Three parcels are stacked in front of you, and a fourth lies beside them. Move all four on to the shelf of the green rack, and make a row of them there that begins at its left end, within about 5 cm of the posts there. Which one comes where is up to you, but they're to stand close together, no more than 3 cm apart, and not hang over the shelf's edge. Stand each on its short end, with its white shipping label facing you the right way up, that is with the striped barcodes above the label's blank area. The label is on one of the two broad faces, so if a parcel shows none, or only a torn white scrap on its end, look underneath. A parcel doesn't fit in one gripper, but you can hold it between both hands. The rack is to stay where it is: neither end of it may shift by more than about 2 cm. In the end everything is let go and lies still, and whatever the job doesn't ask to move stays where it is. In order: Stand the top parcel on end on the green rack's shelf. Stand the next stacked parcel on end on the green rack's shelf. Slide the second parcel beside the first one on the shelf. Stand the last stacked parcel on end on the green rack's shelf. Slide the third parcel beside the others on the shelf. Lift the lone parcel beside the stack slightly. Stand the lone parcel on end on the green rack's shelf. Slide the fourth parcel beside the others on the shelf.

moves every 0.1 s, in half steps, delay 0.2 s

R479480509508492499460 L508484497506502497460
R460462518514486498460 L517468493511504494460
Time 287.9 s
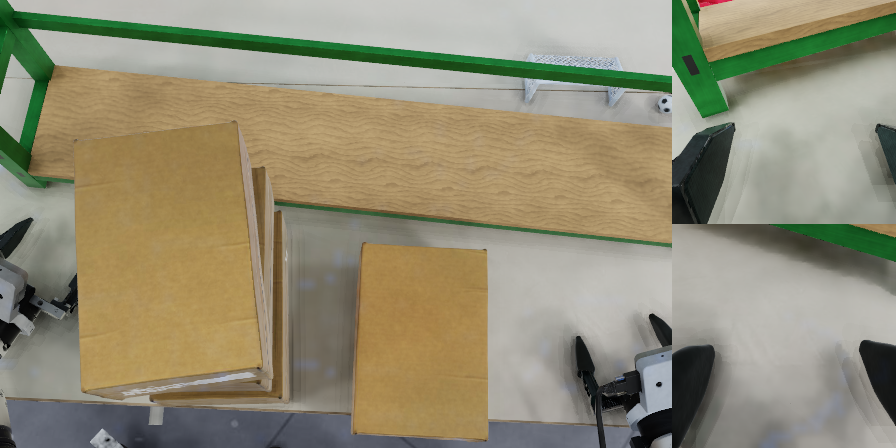C573 R576704281482537591597489524082e553674206 L420701306542522588588512455082e420680228

R430426530526476496460 L528440486521506489460
R409392543538468495460 L534422481526506486460
R395372541544464496464 L537410475530506486463
R392370534544464498480 L534404471532506485480
R390370522544464498500 L529404463532508485500
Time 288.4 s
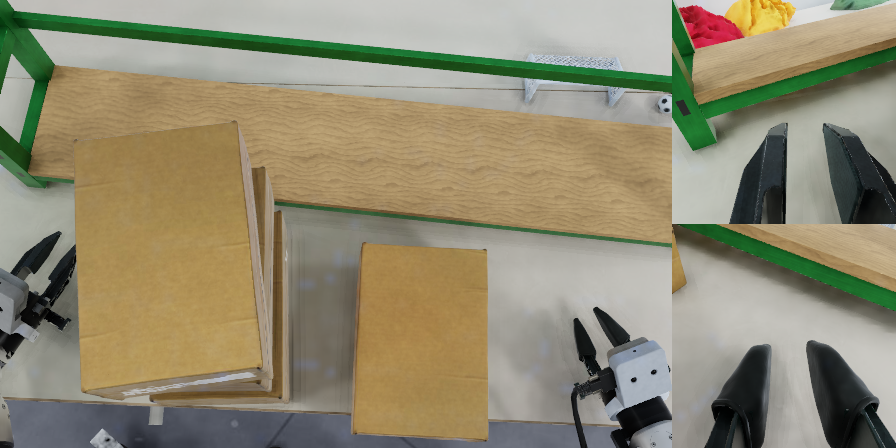C573 R561693285467526591591483538002e552674204 L426690302547507588587513452002e420680222

R389372514542464498500 L526404456531508488500
R383378503542464498500 L523404448531510488500
R378384495540462500500 L522404442531510488500
R371392486540462500500 L519406437533510487500
R368400479539464503500 L518408431533510489500
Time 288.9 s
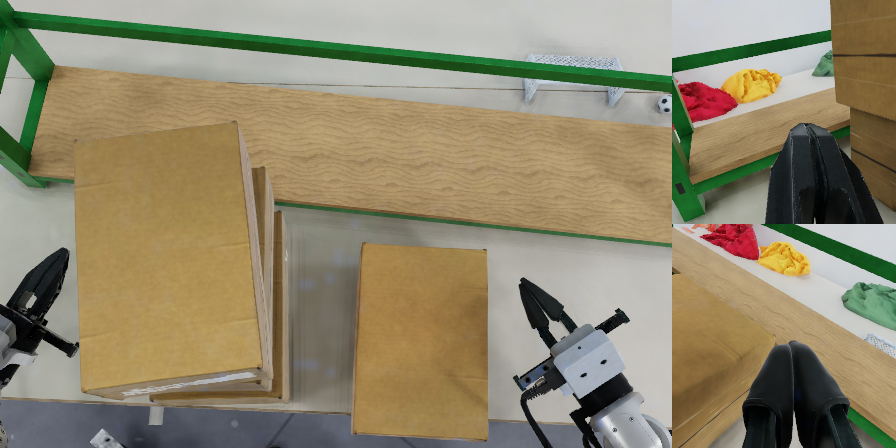C573 R537670287444504583578470555000e551675205 L432671293552484584585516450000e421680212

R366408467539464503500 L517410425533512489500
R365412459537464503500 L519412421533512491500
R368418450536462501500 L520418416533512491500
R369420444536462501500 L524422416533512491500
R389436447530466500500 L529440431527512494500
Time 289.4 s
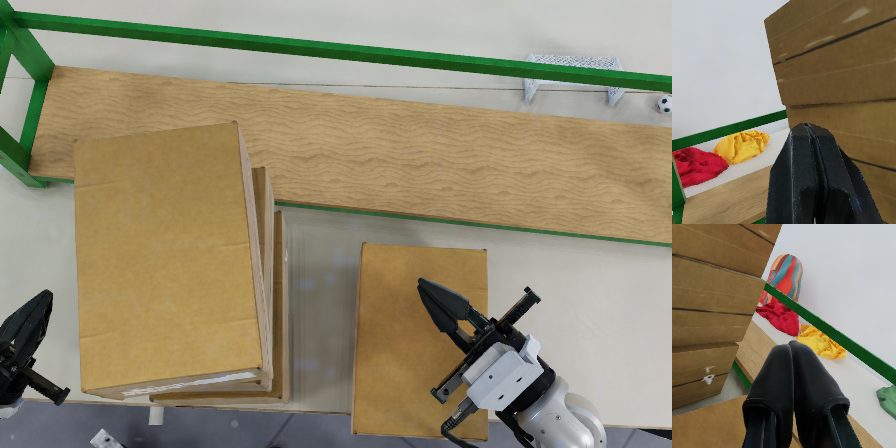C573 R509653281424485564563456564000e549677209 L436652277557461572582522447000e423679203

R408450453524472499500 L529456447521512495500
R447470469514482500500 L518478471512508498500
R475482481510490503500 L506492485
R493486491507496503500 L499502496
R495486493507498503500
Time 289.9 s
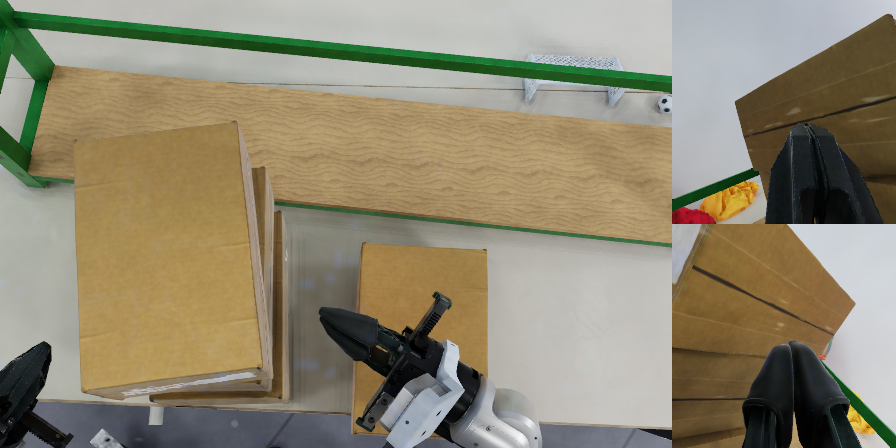C573 R493646273415479547551447568000e548678215 L441643267561449561579528445000e426678198

R495486495506498501500
R495486493506498501500
R495488495506498501500
R497492496
R500496498
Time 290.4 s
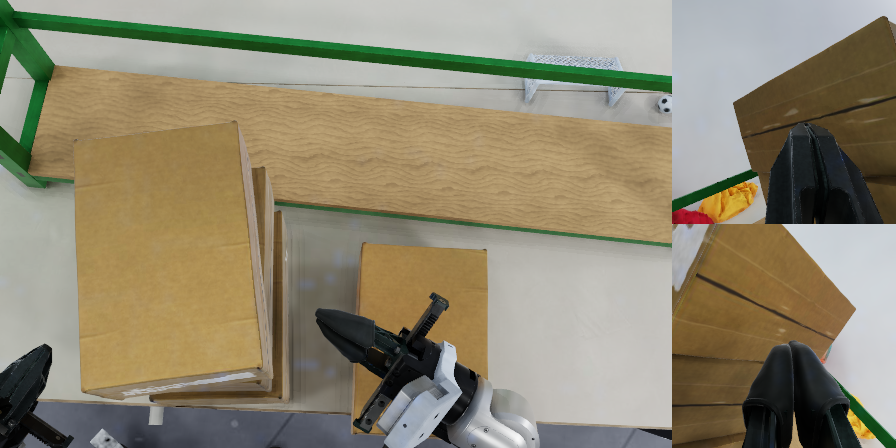C573 R492644273414477546551446567000e548679215 L441643266561449561579528445000e426678198

hold
hold
hold
hold
R485502496500494498500 L516502498502504500500
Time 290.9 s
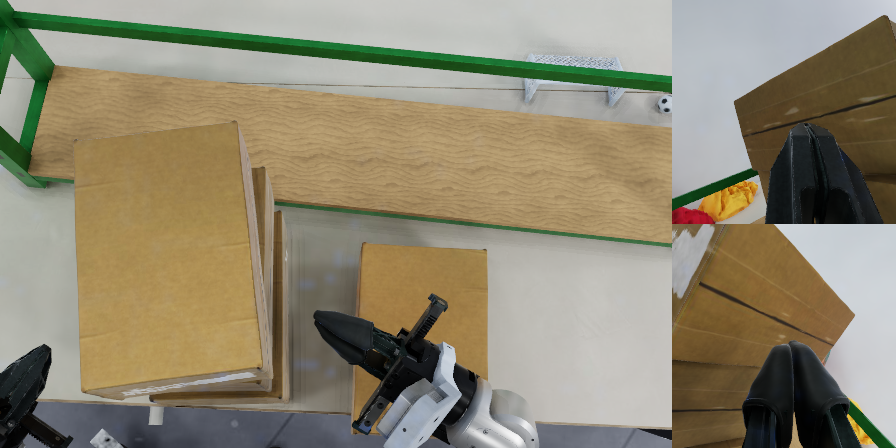C573 R492644272414476546551446567000e548678216 L441643266561449561579528445000e426678199

R471504494499490496500 L532504497504510501500
R450508491499482492500 L554506498509520505500
R442510488499480490500 L567506501511524508500
R449508481501478490500 L560508495508524511500
R460508477499478490500 L549510491506524515500
R477506483499484494500 L531506493504516512500
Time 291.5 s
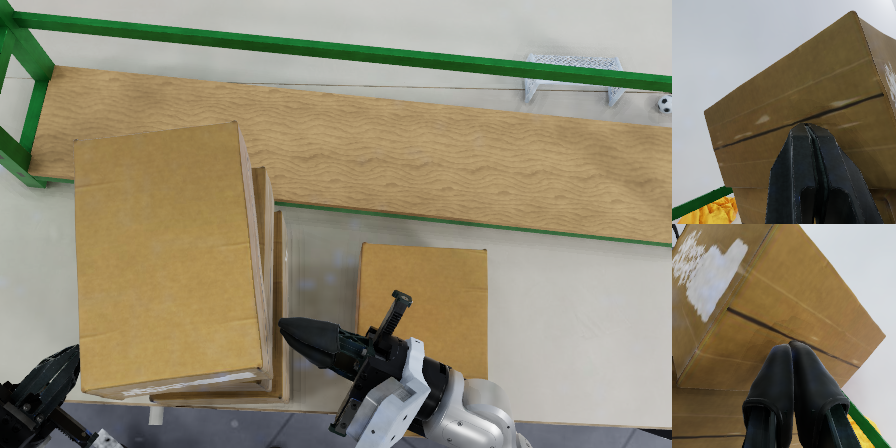C573 R483644270408480535539442571000e547678221 L450644266568447551571532438000e427681201

R486506486497488496500 L521504495501512508500
R490490489502488498500 L518490495507512507500
R491474491504486497500 L516474498511516506500
R488448502508484497500 L515448508517520504500
R487430508510484499500 L512430516519520503500
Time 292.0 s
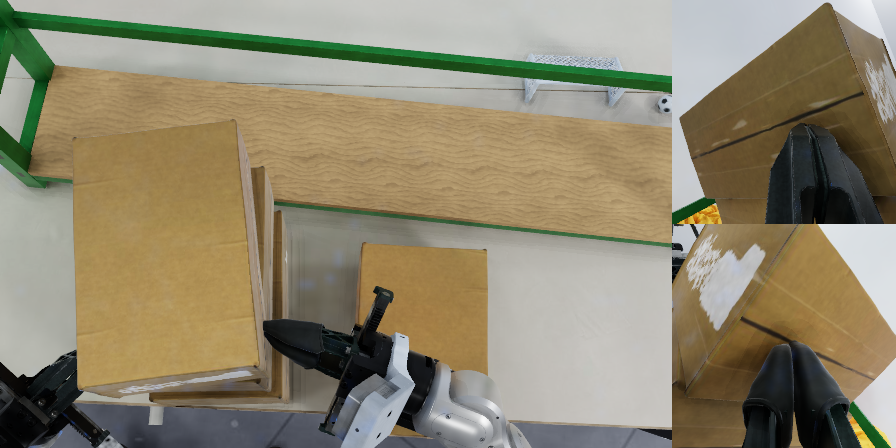C573 R482643271407483532536440572000e547675227 L451643267571448547568535435000e424680206

R485420520508486497500 L510422529515520504500
R484420527506486497500 L509422537509518507500
R481422535501488494500 L509424545501516510500
R479424539497490494500 L509426549497514510500
R479426539497492494500 L507428551495512511500
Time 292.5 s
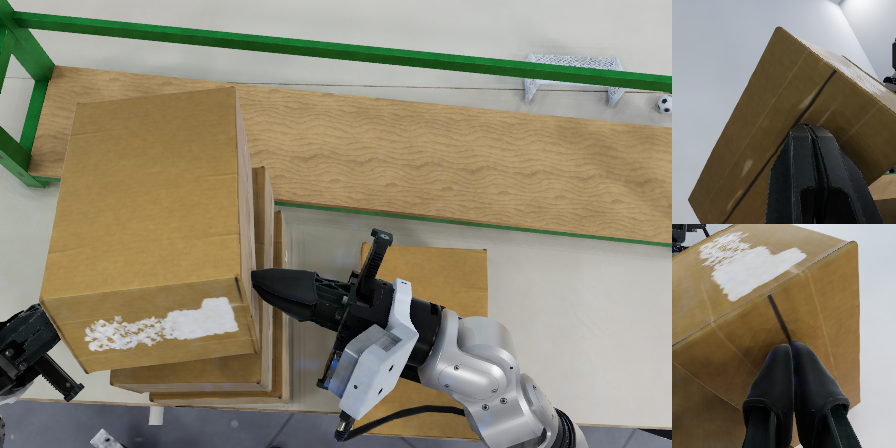C573 R481625279406482528532434568000e546665242 L450625275574443534562541434000e416676222

R479426537497494496500 L505430550495510509500
R481438533497496496500 L503442546493504509500
R482450531498498498500 L500454540493502507500
R484470512 L505474521497502507500
R485482496504494499500 L507488505501504506500
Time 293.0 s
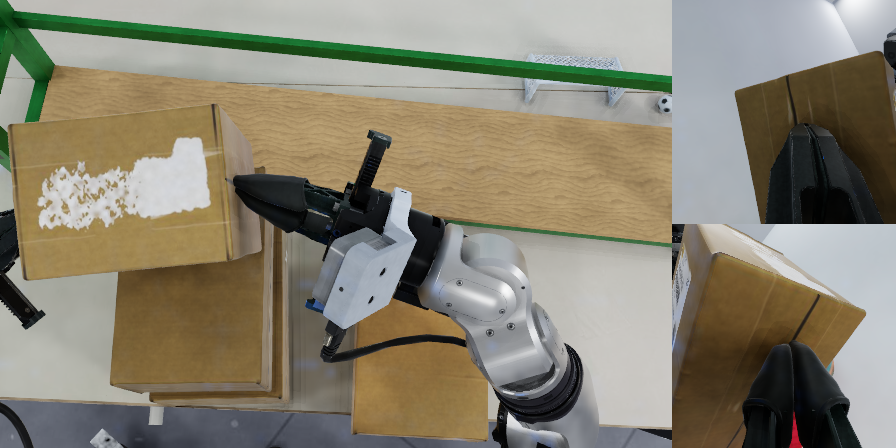C573 R479611291406487532533436569000e542652252 L448611287577446535559540430000e411665236

R486488486506492499500 L510496497503502506500
R488486484506492501500 L509492493505502505500
R487486482506492501500 L511490492505502505500
R487484482506492501500 L511490490505502507500
R487486482506492501500 L511490490505502507500
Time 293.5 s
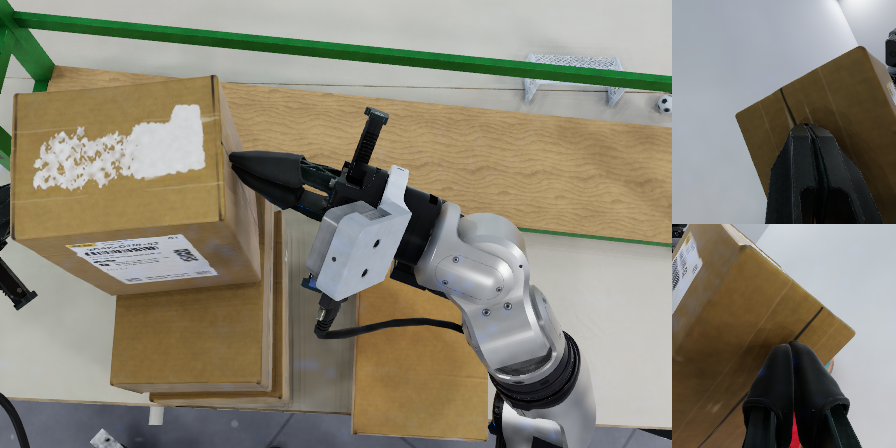C573 R479611293406488533533436570000e541650254 L448610289577447535559539429000e410663238

R488486484506492501500 L509494491505504505500
R488486484506492501500 L509494491505504505500
R488488484506492501500 L509494493505502503500
R490488485506492501500 L509494493505502503500
R490488483506492499500 L509494493505502503500
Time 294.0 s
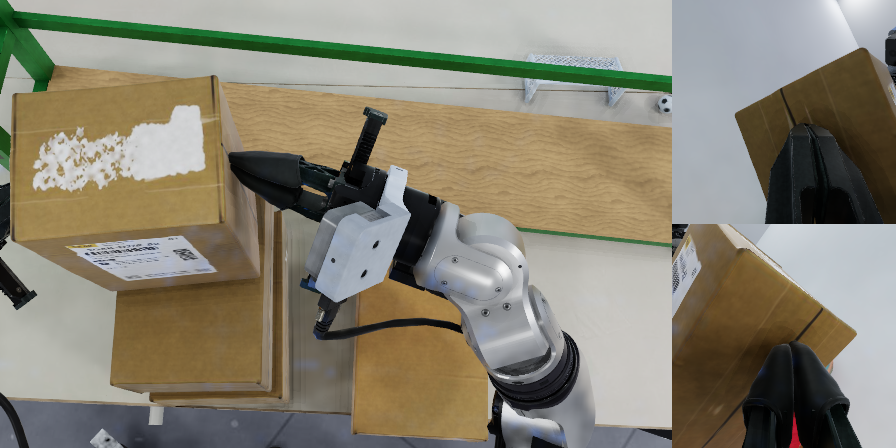C573 R479610292406487533533436569000e541650254 L448610289577447535559540430000e410662239

R490490485504494499500 L509494493505504505500
R490490485504494499500 L509494491505504505500
R488490486504494499500 L509494491505502505500
R488488486504494501500 L509494491505502503500
R488488486504492501500 L509494491505502503500
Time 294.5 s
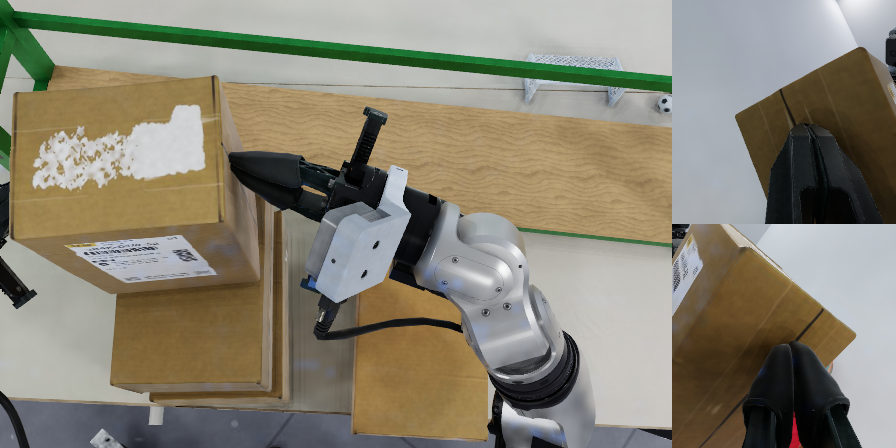C573 R479610292406487533533436569000e541649254 L448610289577447535559540429000e410662239

R479484509504496497500 L507490519503500510500
R470478533503500493500 L507484548502496516500
R465480566501510490500 L500488583499488522500
R463488580498514488500 L497500604494480527500
R462492588498520488500 L495508618490472530500
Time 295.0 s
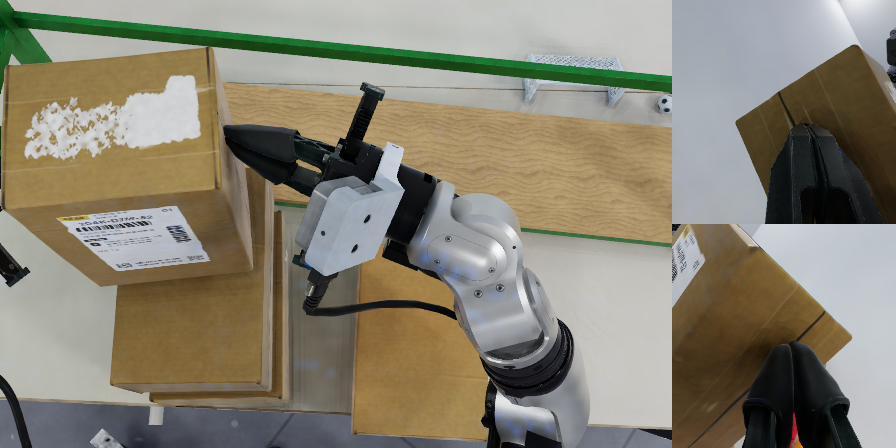C573 R478607300408489539536436567000e537645256 L447605295578449536560543433000e412657245

R460490591500522488500 L495514622488466532500
R460496591501528490500 L497526620486464532500
R462504590503532490500 L501538617488464530500
R468538561505518481500 L507574590491474538500
R470566533508502471500 L511598559497484547500
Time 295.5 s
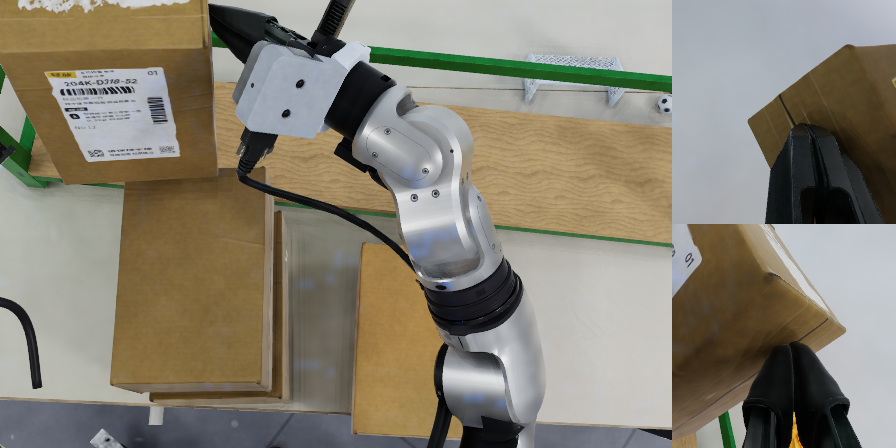C573 R474610325421500561547437561000e526636260 L444606321572466560568551447000e418647256

R468584503508488460500 L515612532501492550500
R466590491508484456500 L515606520507496548500
R464586489506488457500 L517592518510496539500
R463576493504494459500 L517576520510494531500
R464560501505500463500 L519560521511492523500
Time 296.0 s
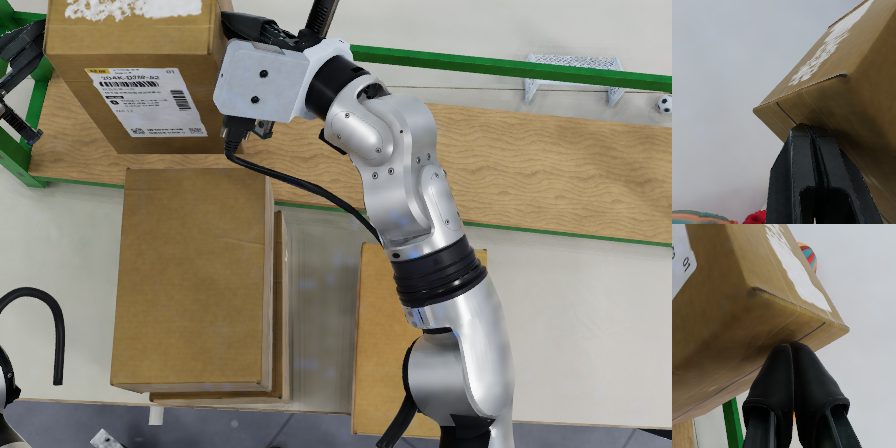C573 R473633331426523563530427561000e521637260 L442632331571495570554568450000e421648260

R467552507503506467500 L521550521511492519500
R475538506504508473500 L522536515510496515500
R478522501505504479500 L523528509508500513500
R479512497504500483500 L523522503506504513500
R488522498498502484500 L524532501500506516500
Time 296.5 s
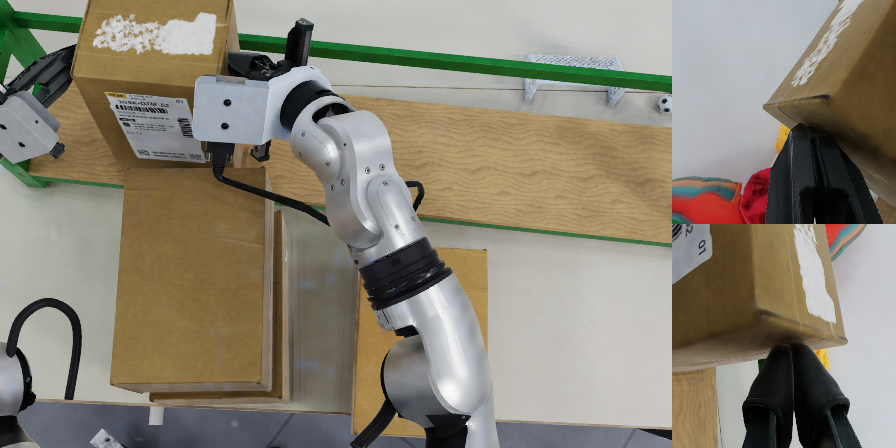C573 R472648334438541567516423561000e517639260 L441647336563503578549576457000e423652260

R490518497496500488500 L528526498498508512500
R489512495497498494500 L530520496497510508500
R502504498497502494500 L520516497496506513500
R512502500497504492500 L508512499497502519500
R530500496491504491500 L494508499497498523500
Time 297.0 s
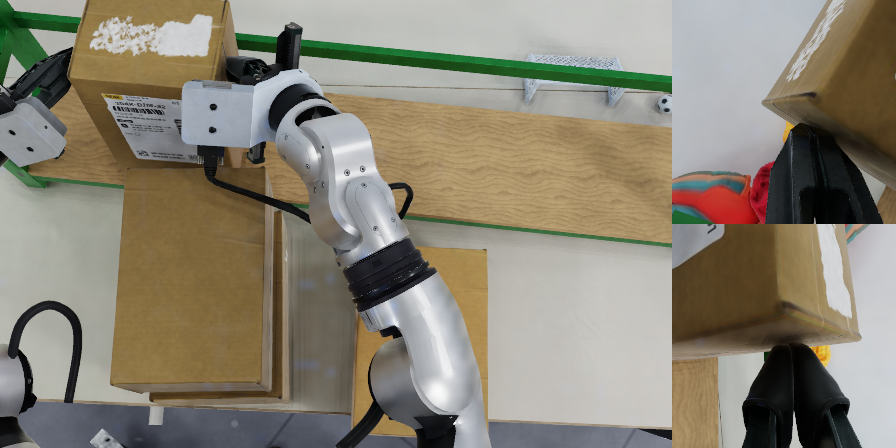C573 R472652334443546568512423562000e515638260 L440649336561506579545579459000e422652259

R544496494487502492500 L479502497497496523500
R536492495491502495500 L482494499500496514500
R518496499 L488488502503496506500
R504494501 L499486504
R507494503 L499484504
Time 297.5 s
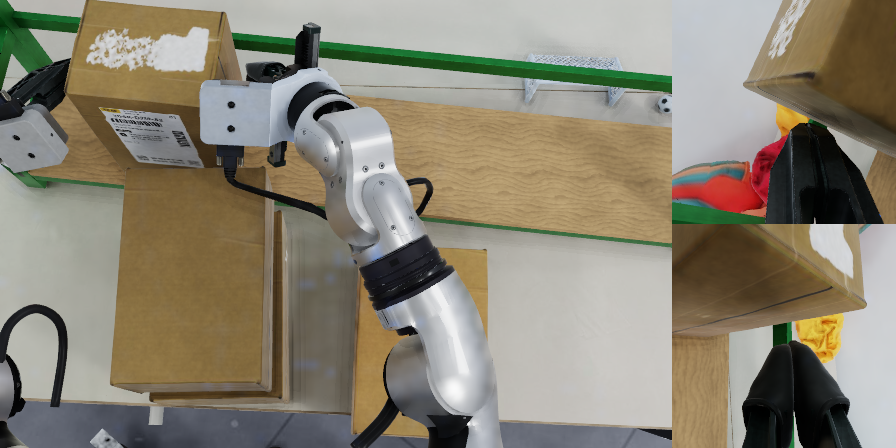C573 R476652332445553565508427567000e518637260 L438653335559518579534583456000e421651259

R507492503 L499484504
R504492501 L498484502
R504492501 L498488502
R502494502 L500492502
R502496502 L500494500
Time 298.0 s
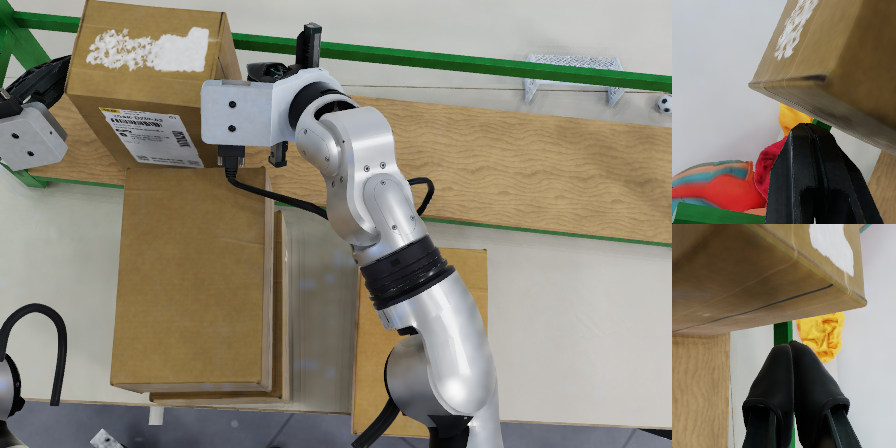C573 R477652333445553565509427568000e518637260 L438651335558517579534584457000e421651259

hold
hold
hold
hold
R500498488499494504500 L496498486502506500500
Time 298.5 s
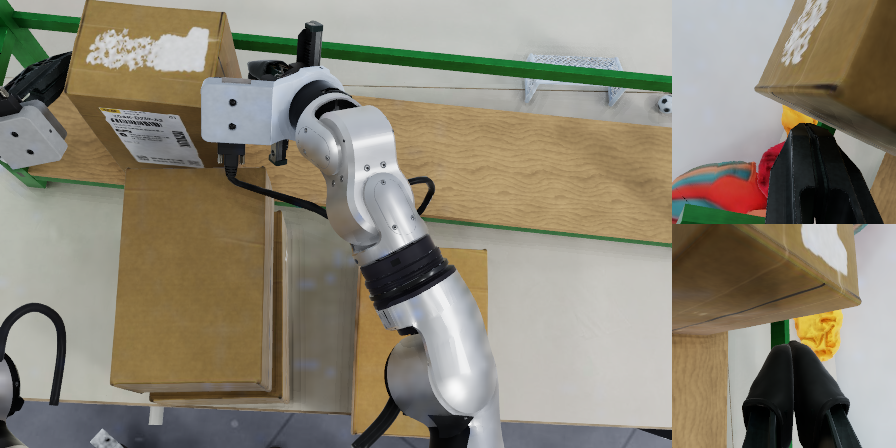C573 R477652333446553565509427567000e520638260 L438650336558516580534584458000e420651258

R501498476497486507500 L496492474506510499500
R501494449497476510500 L493490451511516494500
R498492432496470513500 L491488435514520488500
R502486413500468516500 L489490425515520480500
R502480403503466518500 L487492421516518473500
R515492395505470520500 L489504411518518471500
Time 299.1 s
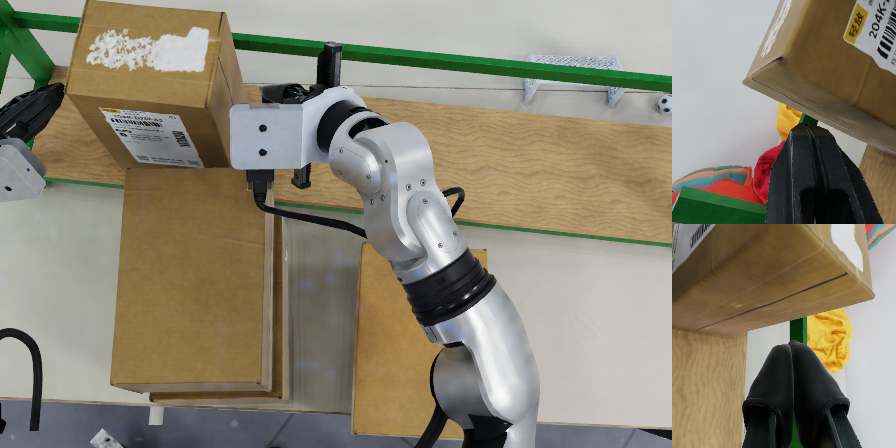C573 R480652323434551555504429571000e531644258 L435653325566511574534584458000e415655250

R523502390505472520500 L494508404522518469500
R530518387503474518500 L500514391522518473500
R532524384502476516500 L506514384525518476500
R530532383502478514500 L513518377521516479500
R526534383502480512500 L516518374521514481500
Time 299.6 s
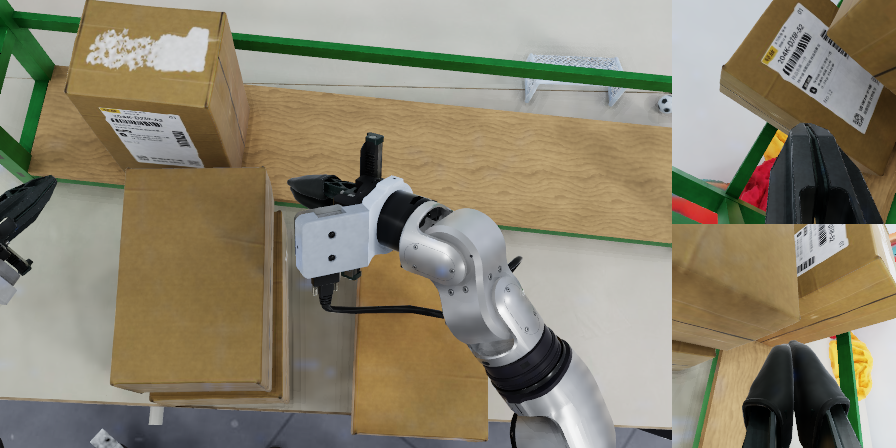C573 R488657299419543541500431572000e548656245 L433661302575492566544580459000e409662234

R516532387501482510500 L522520372518510485500
R510532389499482508500 L528520371517510490500
R497524409499486506500 L533516392513506494500
R486518429499488506500 L536512416512506496500
R486508462501494504500 L525506452506504501500
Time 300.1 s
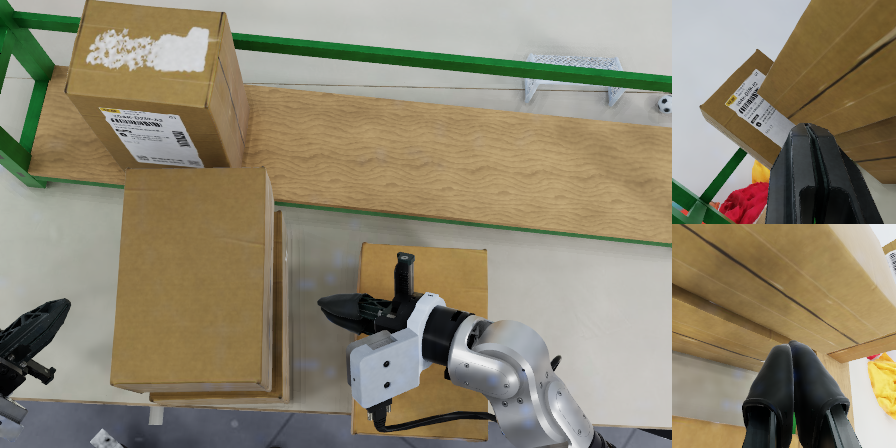C573 R493668275413540529494433574000e557664227 L437667275577475560553577464000e409667216

R496504484 L511506478
L503504492e507506491
R504504499 L499508494e507506491
R504504499 L495504497
R504504499 L495504497
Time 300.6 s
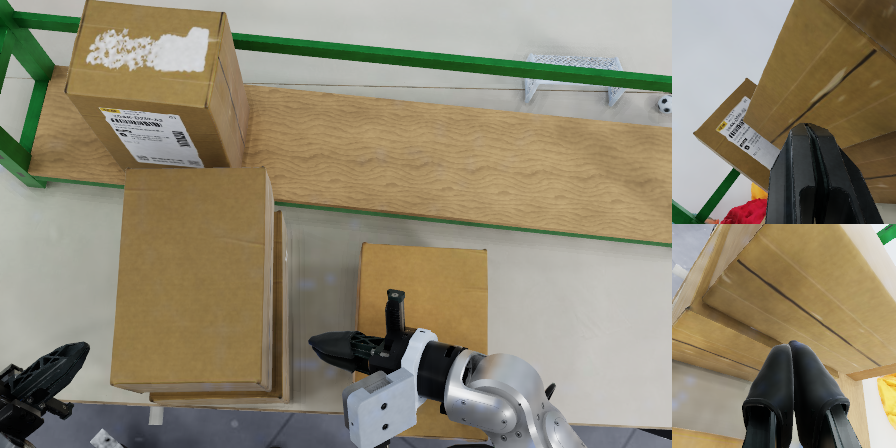C573 R491668270411538526493433574000e558665223 L441667270578473557551579466000e412670209

L498504498
hold
hold
hold
hold
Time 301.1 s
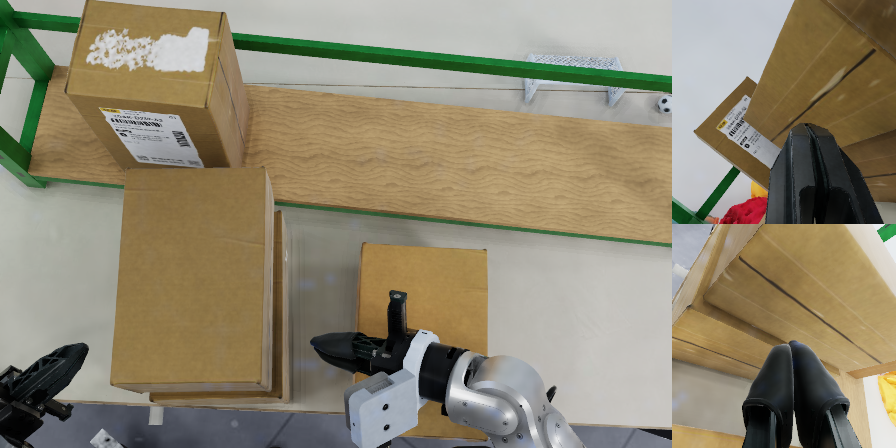C573 R491668270411538526493433574000e558665222 L441668269578474557552578466000e412670209

hold
R486504498500498502500 L516504498502500498500
R473508496501496506500 L530506496504502497500
R455512494501492508500 L552510497506506499500
R445512494501492510500 L563508499508508499500
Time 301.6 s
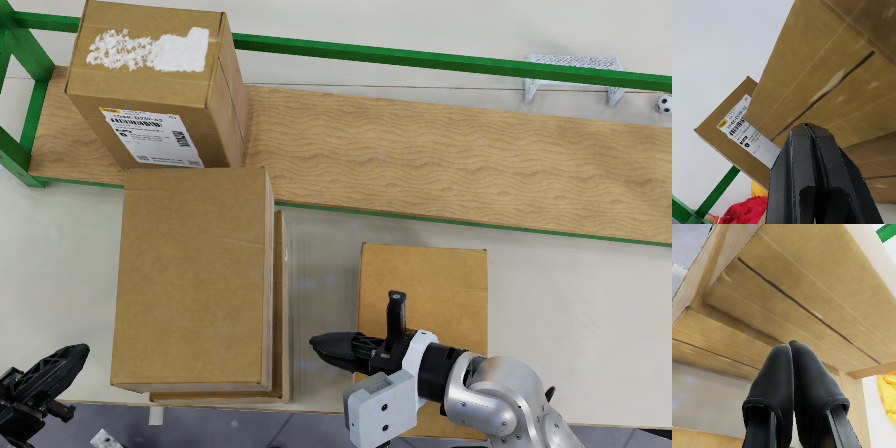C573 R490668270410536526494432573000e557666223 L443668269577472558554577466000e414672208

R450504487501490510500 L560510493505510503500
R461498481501490510500 L553512486503514510500
R478496485501492506500 L533510489501510508500
R484496488501494504500 L525508488501510508500
R486482486503492508500 L522492487505510505500
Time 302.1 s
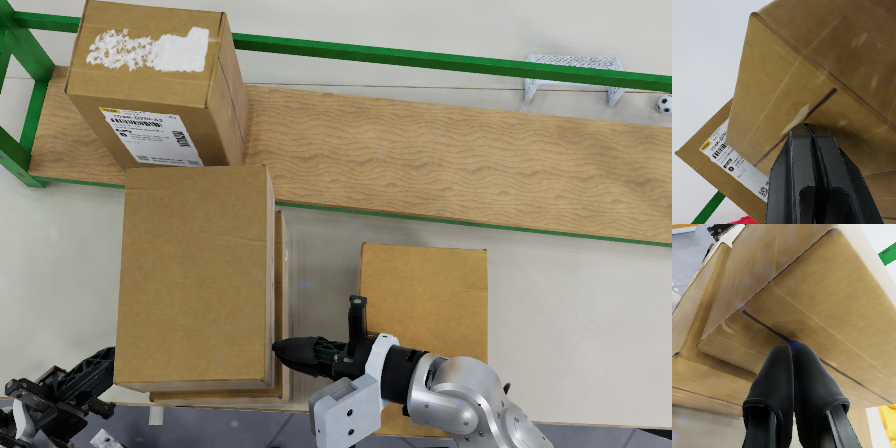C573 R482669269408530524495430572000e554670225 L450669269577469555554578468000e419677207

R486466488508494513500 L522476487510508503500
R486438488515492520500 L523448489518508499500
R486414486520492523500 L520422487524508497500
R486398484520490527500 L520406487526510496500
R485390482520488527500 L519398489525510494500
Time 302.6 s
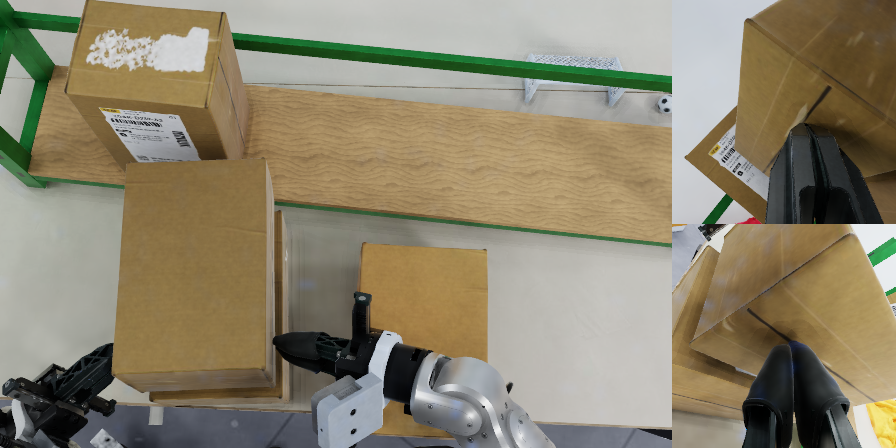C573 R483663270407524527500427568000e554669227 L451662270576465555556578472000e418676207

R488388484522488527500 L521396489525512494500
R488388484522490525500 L521396489523512495500
R488400486520490525500 L521404489523512495500
R490410485520490523500 L521414489525510494500e491500536
R490444485512488514500 L520448487520510499500e499506524
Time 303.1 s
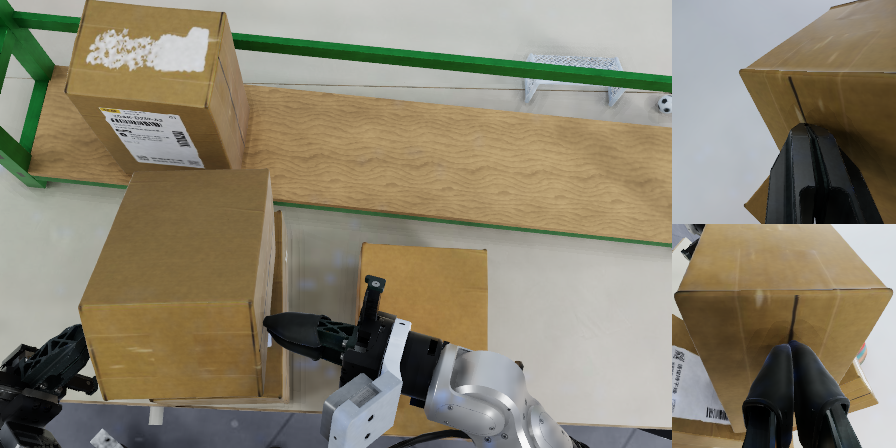C573 R482641271404505529513418556000e553667232 L450640271572451549563576484000e414673209

R490472487505490507500 L522478483513510504500
R490488487503492504500 L524498482507510509500
R490490487503492504500 L524500482505510509500
R490490487503492504500 L522500485505510509500
R490490485503492504500 L522500485505510509500
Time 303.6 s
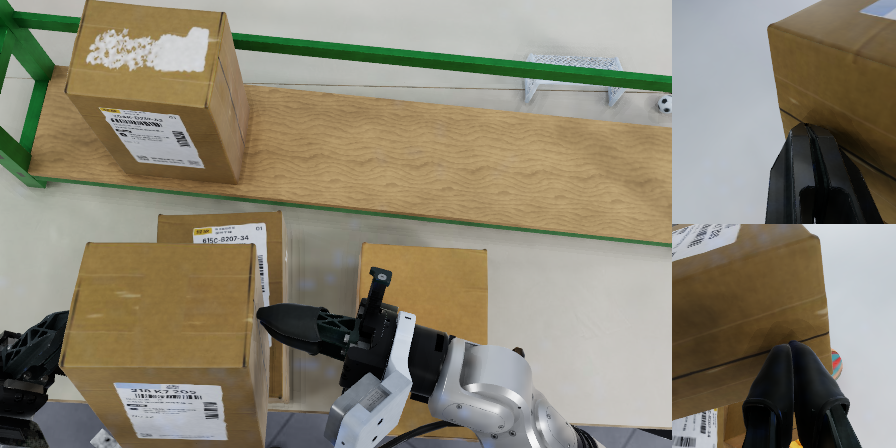C573 R482635271404498527516417553000e552666235 L450634271570445546566574488000e413673212

R490492485503492504500 L522500485507510509500
R490492485503492504500 L522500485507510509500
R490492485505492503500 L522500485507508509500
R490492485503492504500 L522500485507508509500
R490492485505492503500 L522500485507508509500
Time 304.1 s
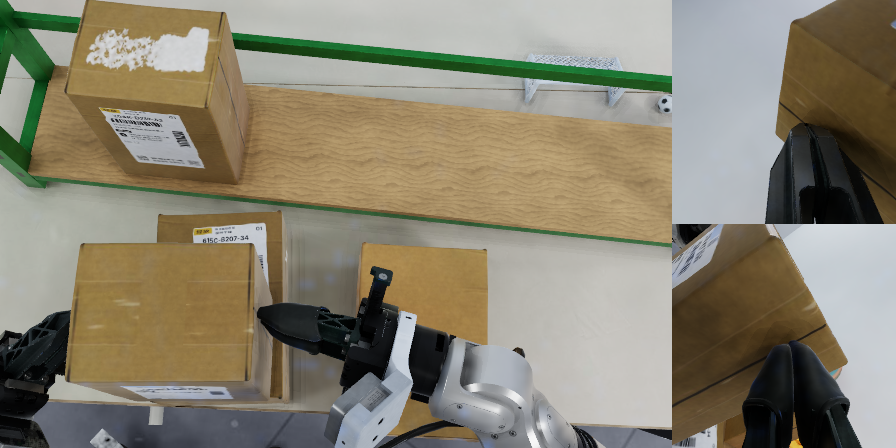C573 R482635271404498527517417553000e552666235 L451634271570445546566574488000e413673212

R490492485505492503500 L520500485507510509500
R490492485503492504500 L520500485507510509500
R490492487502492502500 L520500485507508509500
R490492487502492502500 L522500485507508509500
R490492487503492504500 L522500485507508509500
R490492487503492504500 L522500485505508509500
R490492485504492501500 L520500485507510509500
R509480507505498503500 L539488504507512509500
R526468527505504503500 L558476524508516511500
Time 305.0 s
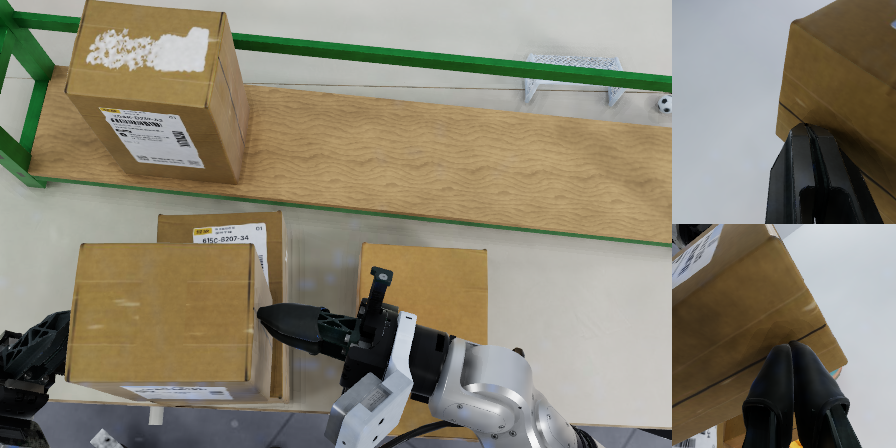C573 R482635271404498527517417553000e552665235 L451634271570445546566574488000e413673215

R550462549506512501500 L582474551507514517500
R561462562506518499500 L594482563505510523500
R567470569508520499500 L602494574504502530500
R567474571510522499500 L600506581501498532500
R563480574512522496500 L599516585501492536500
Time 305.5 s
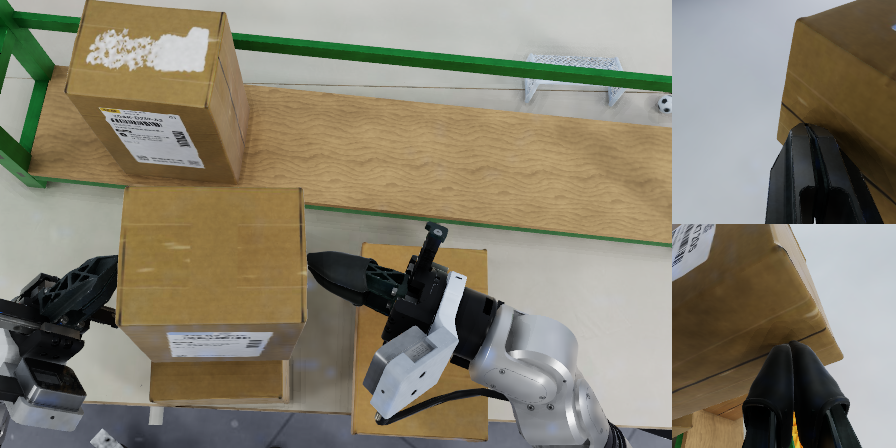C573 R495630284409499542524416549000e554662236 L463625283575447540562578489000e414670232

R559480574514522496500 L599520587499488538500
R552484577512522496500 L597526587499482538500
R546488580512522496500 L597528585499480538500
R536502582509522495500 L591538586502474540500
R530512581509520495500 L587540584504470540500
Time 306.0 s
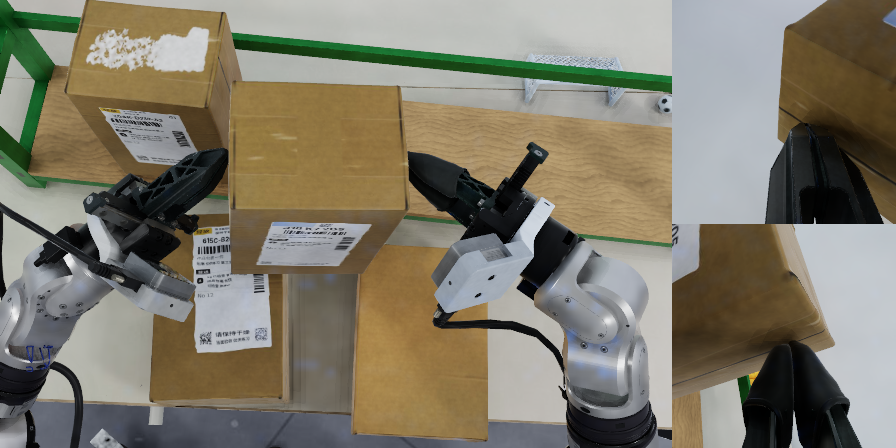C573 R513630305424501565534415540000e553659239 L482626305578464551545589495000e422665252

R512526571509516495500 L572548579505468538500
R499532563509512495500 L559548570507468535500
R485536549509508493500 L542542557510472529500
R479534539509504491500 L537530543514474524500
R475530522509498491500 L529520522515484518500
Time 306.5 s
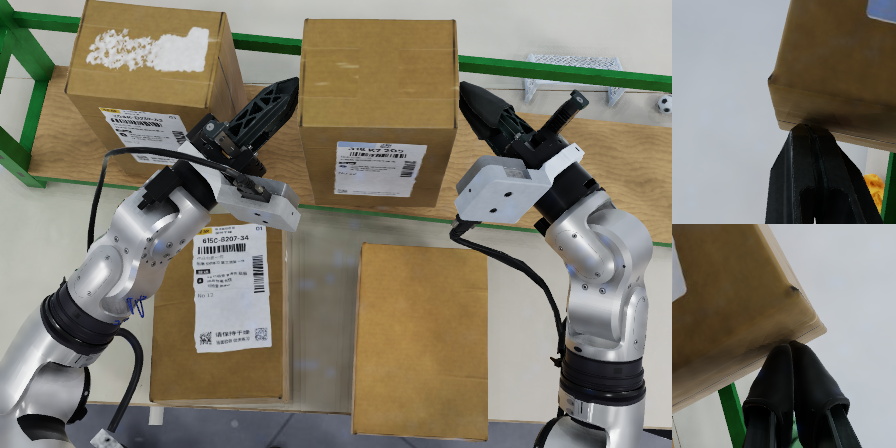C573 R524641323440503580539414533000e550658244 L492642325567489573519598498000e433664261

R473526512507494493500 L525512508514492512500
R470524502503492492500 L520510499511500508500
R470538500495492491500 L516522500503500510500
R469530496495490493500 L516512496503504508500
R469522496495490495500 L516496496505504505500
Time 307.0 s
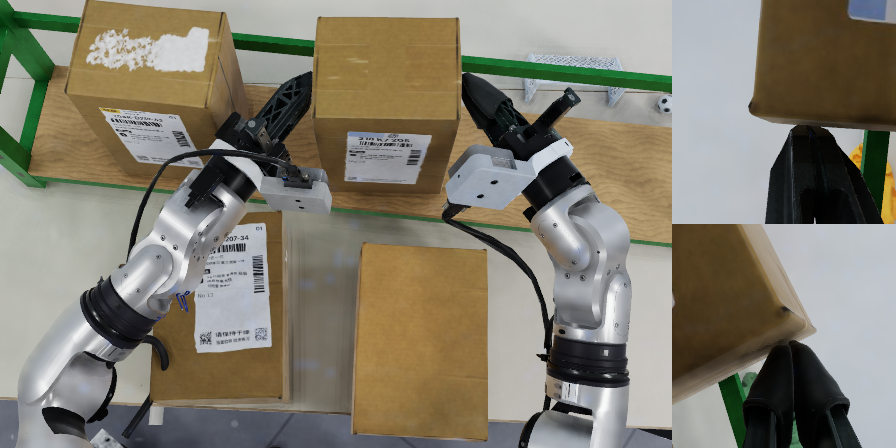C573 R525646327445502583538412527000e548659245 L494651329560493580510600502000e437665262

R485514496495492497500 L502486500506498499500
R502514498497496494500 L489484506505490493500
R519512491497500494500 L480478501506488489500
R537502489499504494500 L472466500510486484500
R521492489 L483464496513492490500
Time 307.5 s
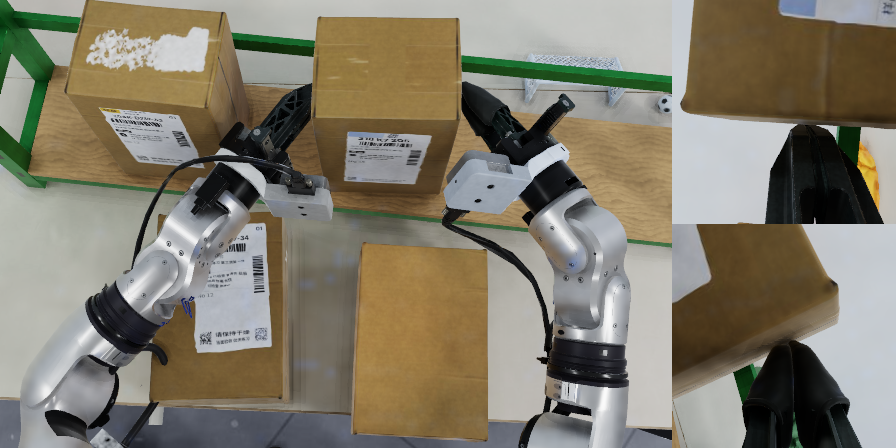C573 R527651327445507584535411530000e548659245 L493655329557495582511599499000e437667261

R505482495 L492466499512496496500
R496488499 L500468500512498498500
R496488501 L500472502510498501500
R496490501 L500472502510498501500
R496490501 L502474500508500501500
